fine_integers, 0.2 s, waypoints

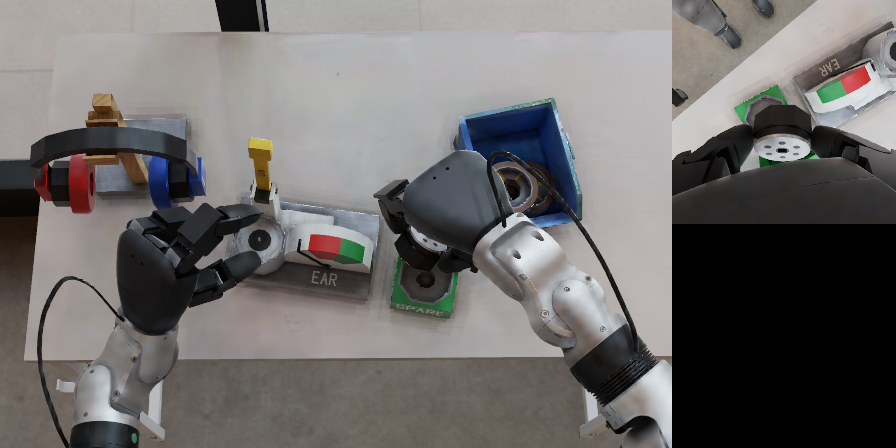R 341 -91 137, -10 21 -97, 64 76 9, 41, tips -26 61 129, -28 112 127, -56 47 56. L 331 72 184, 47 -85 -26, 37 -8 93, 54, tips 14 46 127, 13 109 132, 44 34 51. Camera 39 1 1029, 34 -1 -94, -3 -100 0
34069,-9148,13675,-9978,-27925,-2391,4126,-2627,6079,12949,-2765,11156,12655,-5629,4717,5603,33077,7182,18408,16916,7067,1526,5401,1365,4553,12666,1291,10855,13227,4392,3418,5148

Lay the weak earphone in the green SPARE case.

33950,-10823,13277,-8818,-29935,-1805,2411,-2627,6077,12949,-2766,11161,12655,-5628,4717,5600,33098,7175,18424,16917,7058,1520,5977,1351,4628,12664,1277,10796,13223,4392,3418,5147
